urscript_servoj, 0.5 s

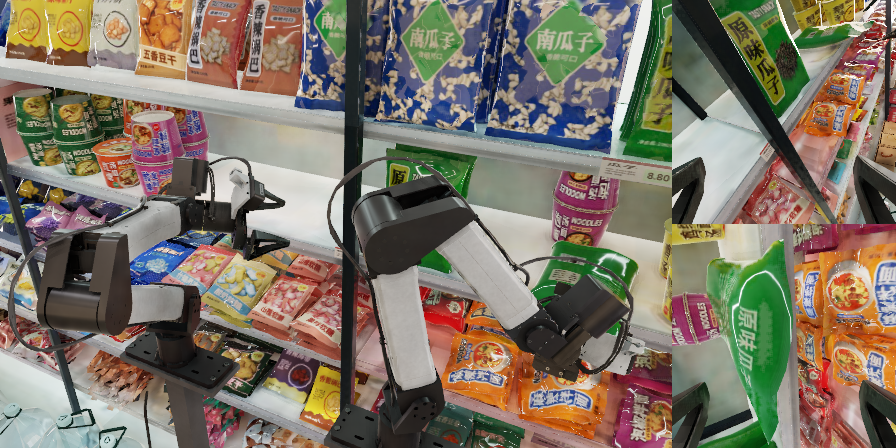R joints -56 77 27 12 -44 62, 274 -407 32, 89 -8 -44, -44 5 -90, 98. L joints 17 35 22 -17 63 49, 222 122 131, 64 -73 -22, -75 -54 -38, 97. Camera -536 -372 605, 79 39 -47, 44 -90 0
servoj([-0.9754, 1.3516, 0.4659, 0.2178, -0.7709, 1.0820]) # right
rq_move(1) # right
servoj([0.3027, 0.6026, 0.3910, -0.2945, 1.1064, 0.8622]) # left
rq_move(3) # left

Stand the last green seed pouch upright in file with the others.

servoj([-0.9001, 1.4340, 0.3838, 0.5918, -0.7177, 1.2674]) # right
rq_move(0) # right
rq_move(0) # left
